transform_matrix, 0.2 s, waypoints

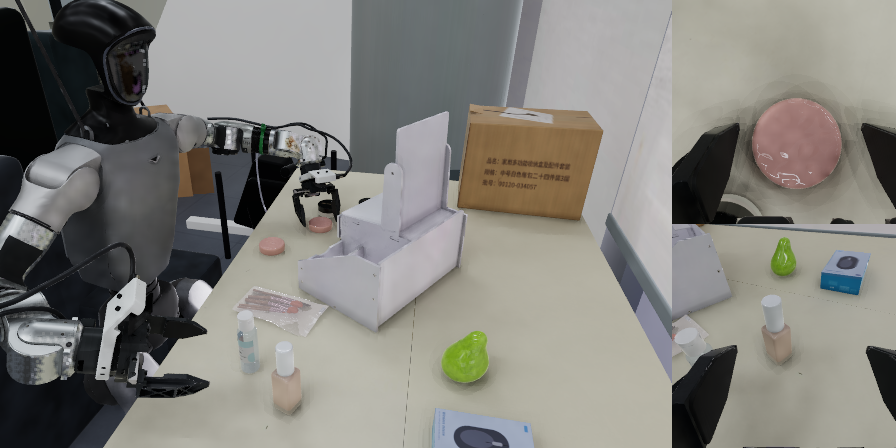R 283 -288 144, 81 50 -31, 50 -86 -7, 80. L 250 296 23, 33 -45 -83, -78 -63 3, 75. Camera 561 -673 566, -24 85 -48, 96 27 0
right matrix: 0.306 0.501 0.809 0.283 0.097 -0.862 0.497 -0.288 0.947 -0.074 -0.313 0.144; gripper: 0.080
left matrix: 0.538 -0.776 0.329 0.250 -0.632 -0.629 -0.452 0.296 0.558 0.034 -0.829 0.023; gripper: 0.075

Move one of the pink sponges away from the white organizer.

left matrix: 0.541 -0.785 0.302 0.249 -0.671 -0.620 -0.407 0.300 0.507 0.017 -0.862 0.013; gripper: 0.036
